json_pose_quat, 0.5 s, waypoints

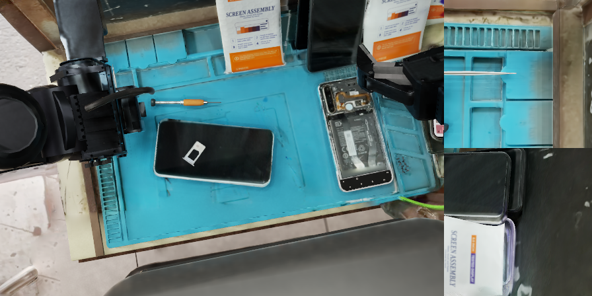R 354 -236 139, 79 10 -60, 12 -99 -1, 107. L 343 122 33, 20 0 -98, 1 -100 0, 4. Camera 154 15 761, 16 -3 -99, -18 -98 0
{"right": {"position": [0.354, -0.236, 0.139], "rotation": [0.029, -0.894, -0.051, -0.444], "gripper": 0.107}, "left": {"position": [0.343, 0.122, 0.033], "rotation": [0.001, -0.995, -0.003, -0.102], "gripper": 0.004}}

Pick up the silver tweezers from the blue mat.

{"left": {"position": [0.333, 0.120, 0.032], "rotation": [0.000, -0.994, -0.003, -0.110], "gripper": 0.000}}
